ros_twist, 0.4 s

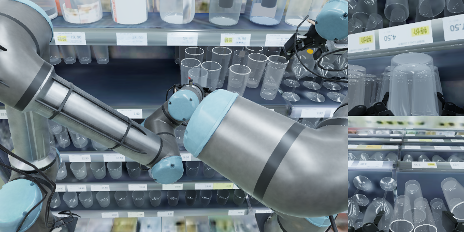R 379 -435 223, 49 0 -87, -2 100 -1, 87. L 431 -114 76, 89 -24 -38, 26 97 0, 70. Camera -339 7 557, 78 -4 -62, -3 -100 2

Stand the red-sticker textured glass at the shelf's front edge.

right_twist: {linear: {x: 0.000, y: 0.000, z: 0.000}, angular: {x: 0.00, y: 0.00, z: 0.00}}
right_gripper: {position: 0.087}
left_twist: {linear: {x: -0.007, y: 0.004, z: 0.000}, angular: {x: 0.00, y: 0.00, z: 0.00}}
left_gripper: {position: 0.030}
